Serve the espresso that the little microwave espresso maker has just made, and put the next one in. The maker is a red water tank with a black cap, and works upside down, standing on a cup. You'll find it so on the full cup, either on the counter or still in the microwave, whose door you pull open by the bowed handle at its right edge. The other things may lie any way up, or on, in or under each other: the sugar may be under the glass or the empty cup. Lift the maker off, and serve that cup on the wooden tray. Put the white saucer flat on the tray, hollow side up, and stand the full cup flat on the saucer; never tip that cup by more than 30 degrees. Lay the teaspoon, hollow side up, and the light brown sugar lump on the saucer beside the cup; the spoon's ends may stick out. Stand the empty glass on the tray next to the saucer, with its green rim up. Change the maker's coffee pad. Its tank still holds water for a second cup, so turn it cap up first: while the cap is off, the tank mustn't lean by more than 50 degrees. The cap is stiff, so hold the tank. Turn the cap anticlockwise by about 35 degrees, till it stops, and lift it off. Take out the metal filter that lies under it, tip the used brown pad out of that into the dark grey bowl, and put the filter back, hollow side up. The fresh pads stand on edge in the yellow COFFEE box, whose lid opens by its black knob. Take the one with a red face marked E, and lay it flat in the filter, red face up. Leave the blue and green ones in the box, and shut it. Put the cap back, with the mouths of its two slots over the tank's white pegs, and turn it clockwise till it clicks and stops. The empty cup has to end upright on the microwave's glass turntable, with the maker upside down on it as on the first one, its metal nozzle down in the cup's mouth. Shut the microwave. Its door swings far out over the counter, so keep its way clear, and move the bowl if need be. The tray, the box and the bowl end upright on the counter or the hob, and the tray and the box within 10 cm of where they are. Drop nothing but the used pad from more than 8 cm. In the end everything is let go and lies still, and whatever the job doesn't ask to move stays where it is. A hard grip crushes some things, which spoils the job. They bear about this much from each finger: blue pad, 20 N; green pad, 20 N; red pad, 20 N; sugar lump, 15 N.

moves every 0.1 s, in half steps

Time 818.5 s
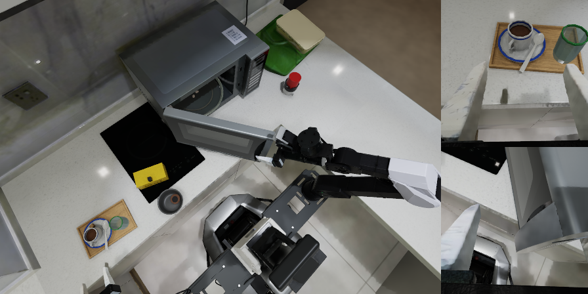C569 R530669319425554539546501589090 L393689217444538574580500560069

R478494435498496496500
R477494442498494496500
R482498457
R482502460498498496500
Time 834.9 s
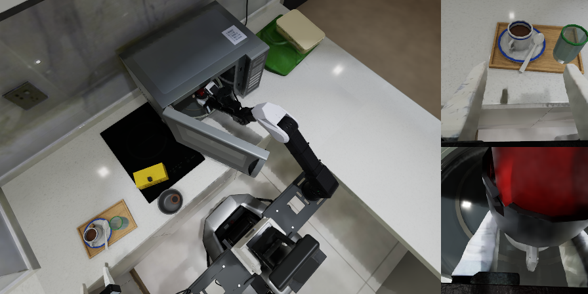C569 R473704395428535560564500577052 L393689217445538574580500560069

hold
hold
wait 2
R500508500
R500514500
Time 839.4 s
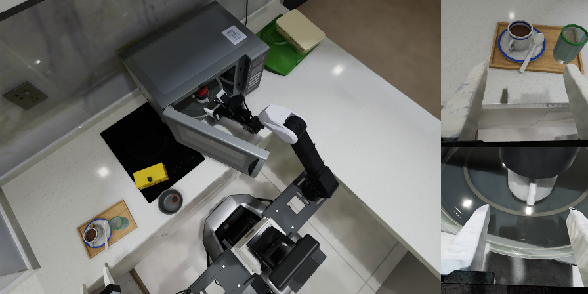C569 R484706386427534560564501577073 L393689217445538574580500560069

R557462454497500497500
R557458454496500496500
R538464472
R536464471498500496500
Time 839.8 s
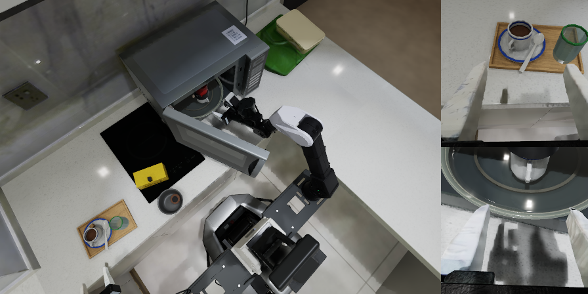C569 R493701378428537559564501577073 L393689217445538574580500560069

R547464462495500493500
R557462454491500492500
R538460472
R538458472499500499507
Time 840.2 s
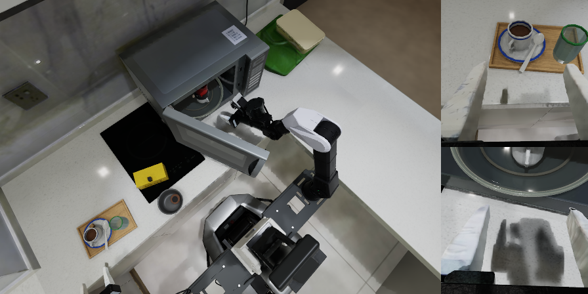C569 R501695372430543557564502577074 L393689217445538574580500560069

R547462462497500495507
R557462454494500492500
R536460471
R536460471500498500500
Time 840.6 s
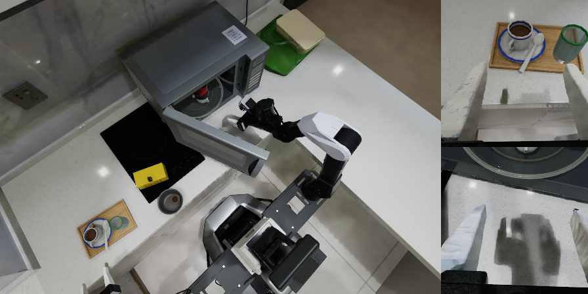C569 R509690365431547555564502577079 L393689217445538574580500560069

R547464462497498497500
R558464455495500493500
R536462471
R536462468501500501510
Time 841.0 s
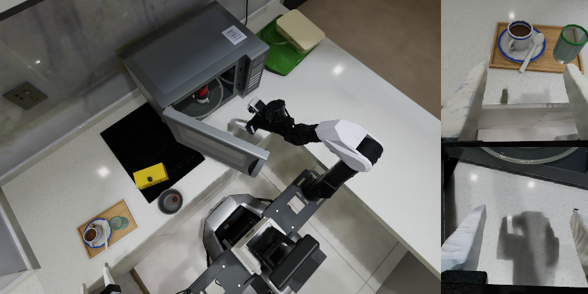C569 R517685359433551554563502577081 L393689217445538574580500560069

R547466459498500496510
R558466452497500495506
R536464471
R538466469501500501500
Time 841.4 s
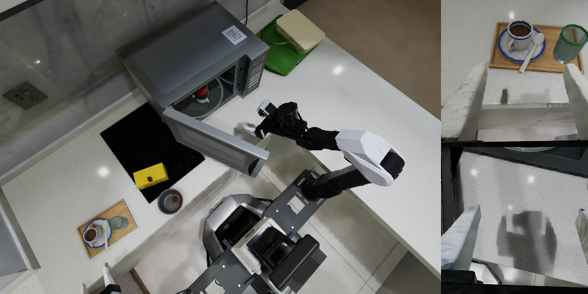C569 R525681352434554553563502577089 L393689217445538574580500560069

R548470457500500497500
R555470450498500496500
R536466468
R536468465
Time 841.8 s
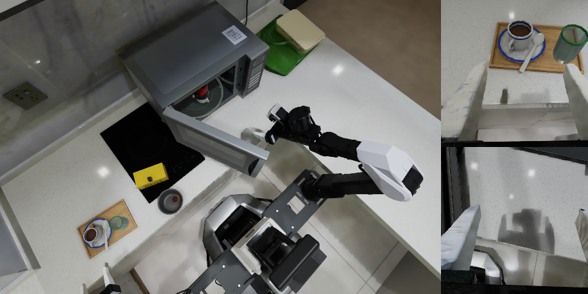C569 R533677344435556552563502577089 L393689217445538574580500560069

R545472455501500499500
R552470447
R535470464
R532470461504500501500
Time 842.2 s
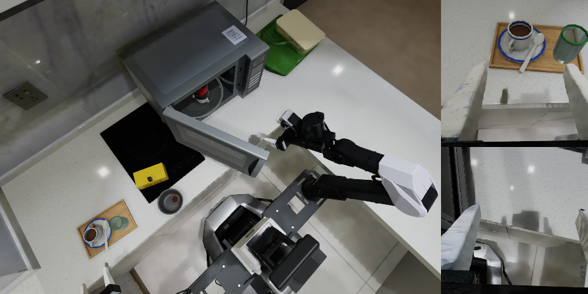C569 R541673337437558552564501577089 L393689217445538574580500560069

R537472450501498499500
R541470438500496497500
R526470459
R507478450503496503500
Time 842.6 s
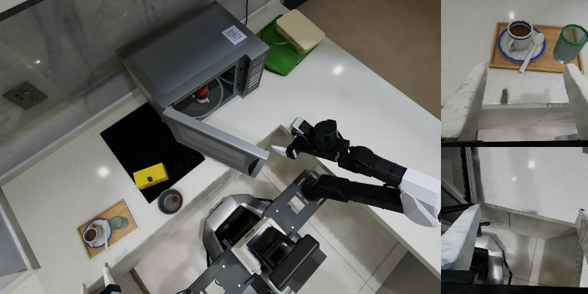C569 R547669328438559551564501577089 L393689217445538574580500560069

R497486434500494500500
R492492442500488500500
R481490446501490501500
R475498446
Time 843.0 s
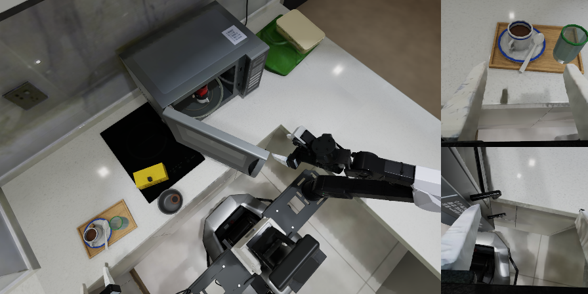C569 R546667319438559552565502576089 L393689217445538574580500560069

R461502426501488499500
R458504423501488499500
R470508444501488496500
R467508455501490493500
